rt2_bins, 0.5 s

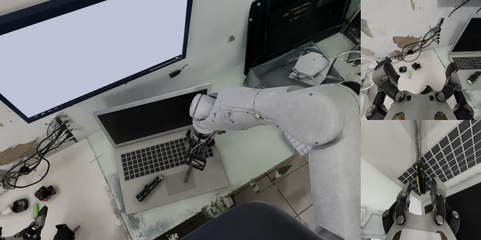R 431 -204 40, -5 12 -99, 79 61 4, 50. L 460 340 229, 93 -27 -24, -27 -96 1, 120. Camera 189 12 914, 38 -22 -90, -50 -86 0

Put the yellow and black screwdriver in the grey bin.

0 133 122 122 126 133 136 148 128 128 128 128 128 128 0
